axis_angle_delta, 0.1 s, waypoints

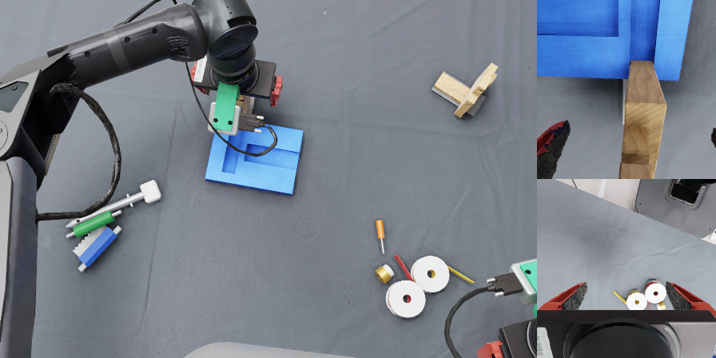R 194 -266 194, -11 1 -99, -32 95 4, 98. L 527 114 80, 1 -3 -100, 9 100 -2, 97. Camera 206 41 921, 22 2 -97, 9 -100 0

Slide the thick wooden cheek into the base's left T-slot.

right position: 0.0 0.0 0.0
left position: 0.1 0.3 1.7; rotation: -0.83 -0.38 0.40 2.5; gripper: 9.7
